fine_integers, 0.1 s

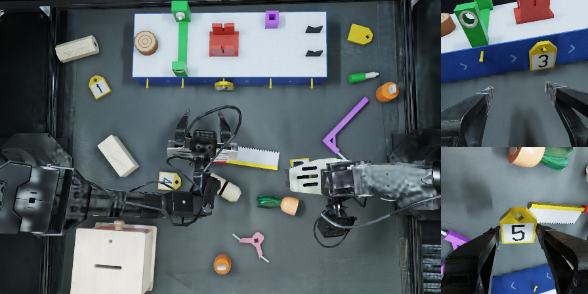R 7 -168 79, 5 26 -96, -7 96 26, 40. L 139 48 57, 94 -1 -34, -5 -99 -11, 61. Camera -5 -37 868, 8 6 -99, 0 -100 -6
724,-16845,7873,-1001,30507,4067,4012,13922,4822,5684,-25211,1620,-17688,6090

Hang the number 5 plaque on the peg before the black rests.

2241,-15258,9767,3620,30884,7048,2990,13621,5192,5961,-25237,1751,-17702,6112
